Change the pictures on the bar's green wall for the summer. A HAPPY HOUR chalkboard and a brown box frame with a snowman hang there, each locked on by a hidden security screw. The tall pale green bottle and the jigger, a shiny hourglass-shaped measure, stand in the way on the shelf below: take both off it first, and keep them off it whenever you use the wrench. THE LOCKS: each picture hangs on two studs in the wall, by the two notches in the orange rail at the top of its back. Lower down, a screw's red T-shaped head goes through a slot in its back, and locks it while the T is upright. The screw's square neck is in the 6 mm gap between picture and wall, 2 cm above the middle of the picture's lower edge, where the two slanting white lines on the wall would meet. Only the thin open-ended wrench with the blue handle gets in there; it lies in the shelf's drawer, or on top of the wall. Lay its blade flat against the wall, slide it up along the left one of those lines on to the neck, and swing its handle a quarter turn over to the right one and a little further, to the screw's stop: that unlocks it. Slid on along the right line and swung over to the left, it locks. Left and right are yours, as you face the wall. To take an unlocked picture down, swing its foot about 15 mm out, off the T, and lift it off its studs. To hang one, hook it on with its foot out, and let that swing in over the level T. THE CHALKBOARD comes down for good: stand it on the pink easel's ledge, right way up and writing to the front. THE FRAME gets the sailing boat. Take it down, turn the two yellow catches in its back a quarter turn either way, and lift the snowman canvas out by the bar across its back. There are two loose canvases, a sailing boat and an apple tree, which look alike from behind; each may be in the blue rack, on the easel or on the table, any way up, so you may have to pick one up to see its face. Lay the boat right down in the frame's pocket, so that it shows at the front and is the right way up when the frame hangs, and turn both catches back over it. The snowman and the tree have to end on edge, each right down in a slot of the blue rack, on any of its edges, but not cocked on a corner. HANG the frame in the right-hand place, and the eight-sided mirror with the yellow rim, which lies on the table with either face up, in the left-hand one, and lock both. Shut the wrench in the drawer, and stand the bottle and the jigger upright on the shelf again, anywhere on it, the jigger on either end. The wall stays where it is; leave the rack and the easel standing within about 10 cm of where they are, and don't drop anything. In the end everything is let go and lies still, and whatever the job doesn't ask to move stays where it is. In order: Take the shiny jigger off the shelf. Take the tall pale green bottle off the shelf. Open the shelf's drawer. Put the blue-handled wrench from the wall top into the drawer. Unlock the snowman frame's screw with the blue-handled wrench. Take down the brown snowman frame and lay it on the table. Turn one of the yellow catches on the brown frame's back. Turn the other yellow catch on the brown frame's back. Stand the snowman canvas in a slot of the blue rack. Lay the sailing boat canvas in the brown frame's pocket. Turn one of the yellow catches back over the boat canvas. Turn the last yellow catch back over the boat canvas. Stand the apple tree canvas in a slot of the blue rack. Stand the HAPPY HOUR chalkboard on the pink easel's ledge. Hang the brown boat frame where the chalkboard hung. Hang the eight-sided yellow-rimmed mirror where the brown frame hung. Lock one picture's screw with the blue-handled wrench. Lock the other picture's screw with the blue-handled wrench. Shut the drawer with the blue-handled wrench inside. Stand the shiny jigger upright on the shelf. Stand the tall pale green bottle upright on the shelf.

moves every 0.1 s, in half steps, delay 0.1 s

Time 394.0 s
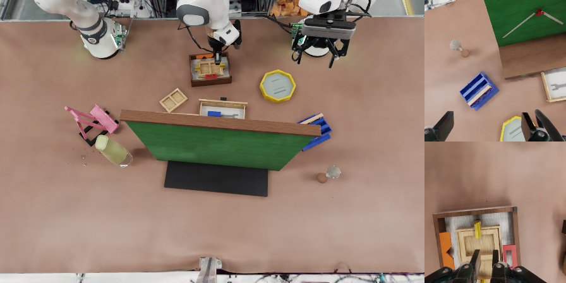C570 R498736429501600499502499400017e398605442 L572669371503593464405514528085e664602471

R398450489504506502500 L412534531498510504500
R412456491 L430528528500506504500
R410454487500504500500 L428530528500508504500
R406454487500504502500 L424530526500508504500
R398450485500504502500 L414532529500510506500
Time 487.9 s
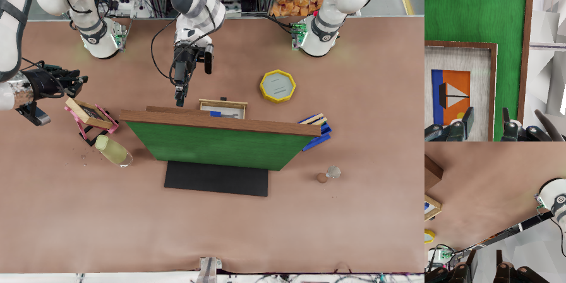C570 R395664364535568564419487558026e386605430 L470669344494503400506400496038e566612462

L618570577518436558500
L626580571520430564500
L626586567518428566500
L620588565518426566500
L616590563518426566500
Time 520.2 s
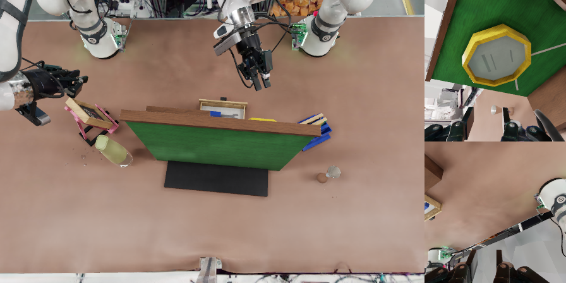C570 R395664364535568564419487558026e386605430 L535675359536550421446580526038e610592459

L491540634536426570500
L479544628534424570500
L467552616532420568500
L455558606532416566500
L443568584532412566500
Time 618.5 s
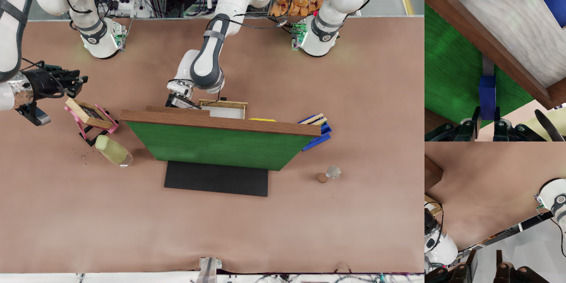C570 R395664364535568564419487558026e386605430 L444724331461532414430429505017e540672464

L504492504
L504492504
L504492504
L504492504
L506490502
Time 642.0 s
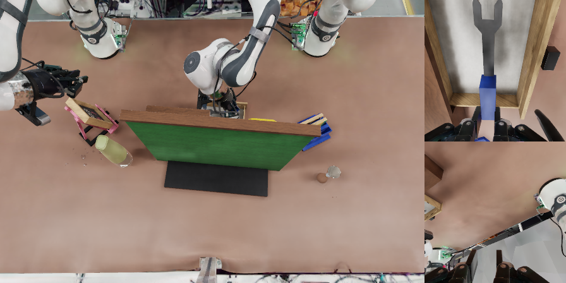C570 R395664364535568564419487558026e386605430 L520742370545589496507500600018e565619441

L496542498
L494544498
L492544498500500504490
L492544498
L492540498
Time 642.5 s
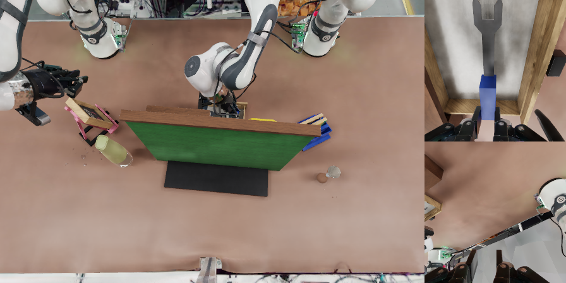C570 R395664364535568564419487558026e386605430 L521747370546589496507500600017e564621440

L492534498
L492532498
L492532498
L492530498
L492530498
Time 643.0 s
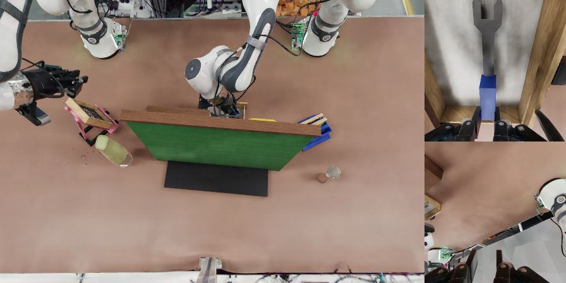C570 R395664364535568564419487558026e386605430 L521750370546589496508500600017e563623440

L492528498
L492526498
L492524498
L492520498
L492518498
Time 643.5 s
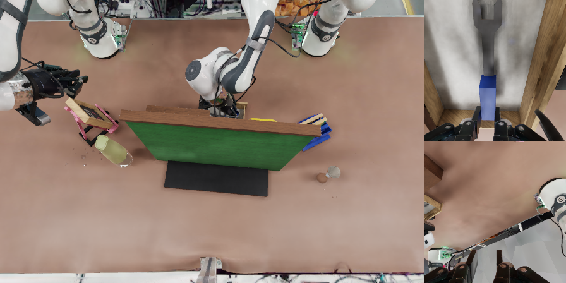C570 R395664364535568564419487558026e386605430 L521752370546589496508500600017e562624439

L490518498
L490518498500500506514
L492516498500500504513
L496512500500500502513
L498506502500500502506
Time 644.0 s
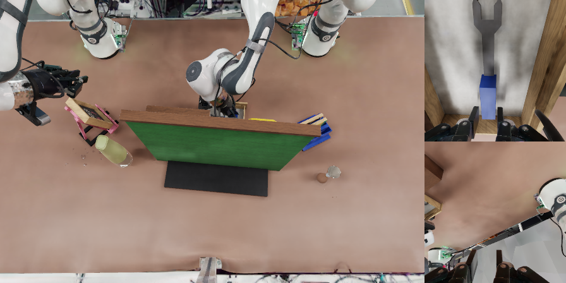C570 R395664364535568564419487558026e386605430 L520754370544589496508501600028e562624439

hold
hold
hold
hold
hold
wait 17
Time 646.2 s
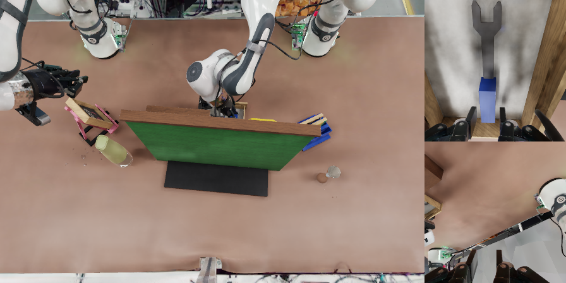C570 R395664364535568564419487558026e386605430 L520755370544590496508501600031e562624439

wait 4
L492486500
L486470500
L476452506498498500500
L472438510498494500500
L468430526494486504500
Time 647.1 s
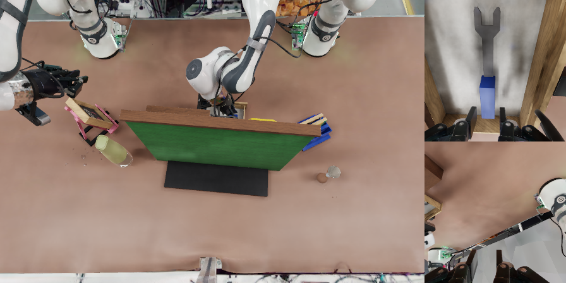C570 R395664364535568564419487558026e386605430 L518751371542590496507501600031e563622440

L466428538490480508500
L474444560486470514500
L486458578484462520500
L499470594478452526500
L505476602474446530500
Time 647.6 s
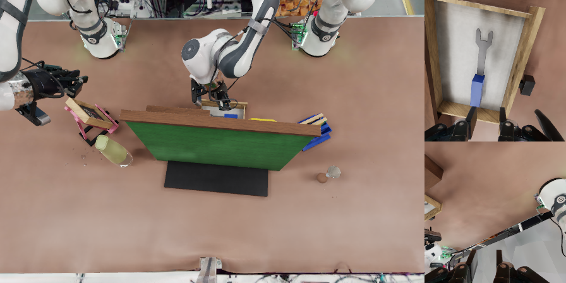C570 R395664364535568564419487558026e386605430 L511741381533594494487511599031e570613446

L507474612470436536469
L505472620468428542469
L505476614464422548471
L507480598462422546487
L512484566470442534500
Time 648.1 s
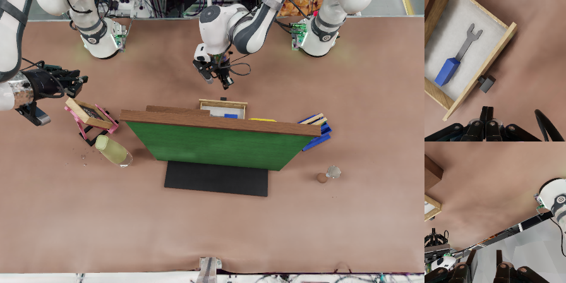C570 R395664364535568564419487558026e386605430 L508738400514598485444520580000e581602456

L508492544472444532500
L502492516478458526500
L496496506474454528500
L494496502478462524500
L492500500474454526500
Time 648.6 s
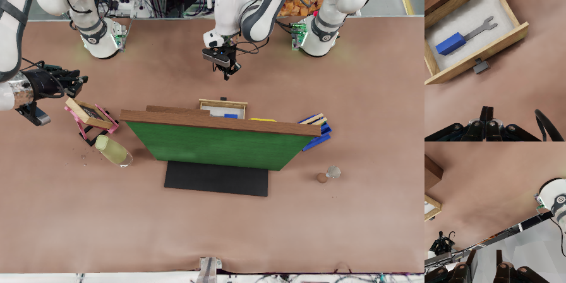C570 R395664364535568564419487558026e386605430 L509739410502596472416517552000e589597462

L490498496478462524500
L488502490474456526500
L488502486476462522500
L484530468474460522500
L478558450472460522500
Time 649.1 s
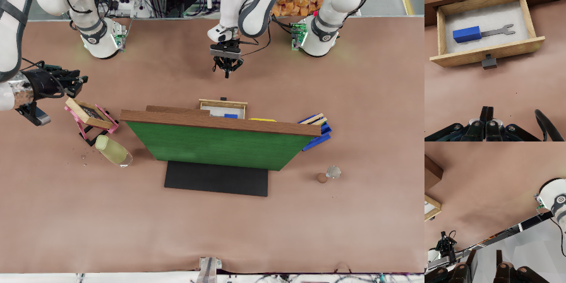C570 R395664364535568564419487558026e386605430 L510741413496592461403506524000e588598465

L478554446476472514500
L478540448478486506500
L474516454482498500500
L468496456484502500500
L468486460486504500500
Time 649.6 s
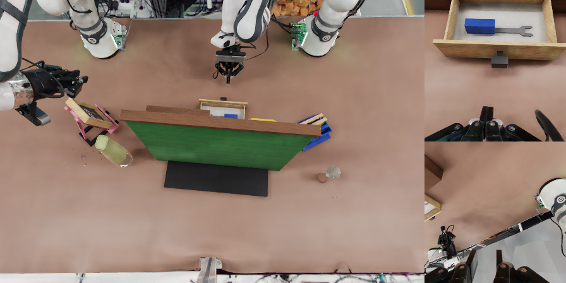C570 R395664364535568564419487558026e386605430 L511750411496589455400499507000e579602471

L470484462488504500500
L478490468490504498500
L486498480492502498500
L496504490494502496500
L500504496
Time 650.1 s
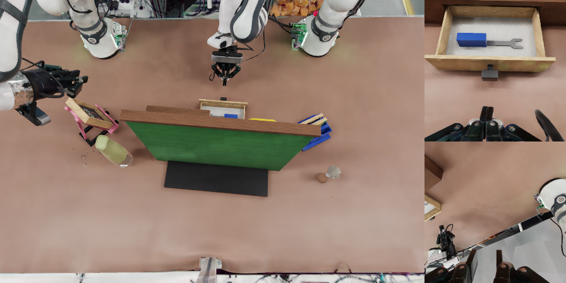C570 R395664364535568564419487558026e386605430 L507747407494587451400499510000e577603472

L504502500
hold
L504498502
L504496502
L502496502
L502496502
L502498504
L502498504
L502498504
L502498504
L502498504
L502498504
L502498504
L502498504
L502498504
L504498502
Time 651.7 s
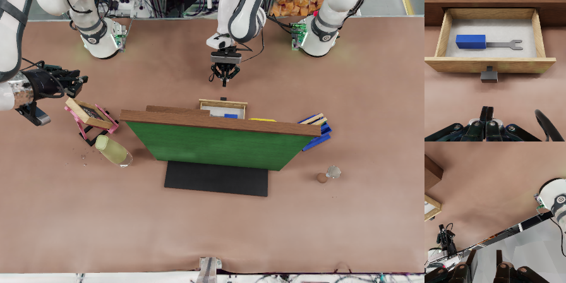C570 R395664364535568564419487558026e386605430 L507748406495586450400500510000e576604473

L504500502
L506500502
L504502502
hold
hold
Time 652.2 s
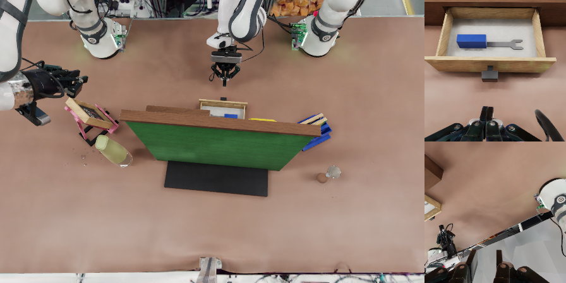C570 R395664364535568564419487558026e386605430 L507748407495586450400500509000e576604473

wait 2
L498512490
L498522482
L496534472
L492542466
L488542462
